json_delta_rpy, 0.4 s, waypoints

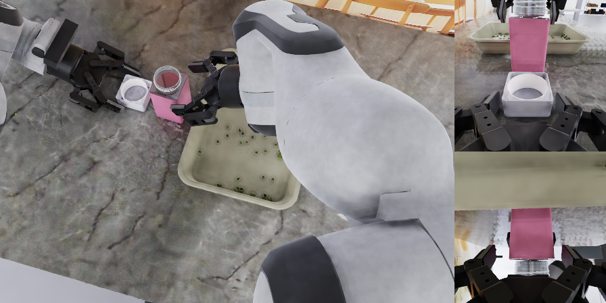R 558 220 94, 0 84 -54, -100 1 0, 85. L 553 350 16, 0 -93 -37, -100 0 1, 73. Camera 173 3 871, 35 12 -93, 33 -95 0

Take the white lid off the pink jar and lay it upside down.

{"right": {"position": {"x": -2.6, "y": -34.1, "z": 52.1}, "rotation": {"roll": -0.1, "pitch": 0.2, "yaw": 0.1}}, "left": {"position": {"x": -0.4, "y": 21.8, "z": 29.4}, "rotation": {"roll": 0.1, "pitch": 0.0, "yaw": 0.0}, "grip": 1.00}}
